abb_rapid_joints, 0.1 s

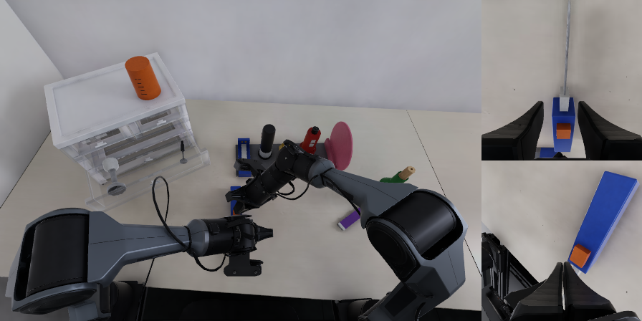R joints 27 109 -67 45 55 -17, 231 16 91, -23 54 -81, 32 -74 -59, 0. L joints -72 104 -59 20 47 94, 169 11 65, 26 2 -97, -9 100 0, 37. Camera 3 -2 709, 53 3 -85, 7 -100 1
T_ROB_R: MoveAbsJ [27.0,108.6,-66.9,45.4,54.9,-17.1], vmax, fine, tool0;
T_ROB_R: g_MoveTo 0.0;
T_ROB_L: MoveAbsJ [-72.2,103.6,-58.8,19.5,47.3,93.9], vmax, fine, tool0;
T_ROB_L: g_MoveTo 37.3;

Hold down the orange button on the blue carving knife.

T_ROB_L: MoveAbsJ [-72.1,103.5,-58.8,19.7,47.7,93.9], vmax, fine, tool0;
T_ROB_L: g_MoveTo 35.8;
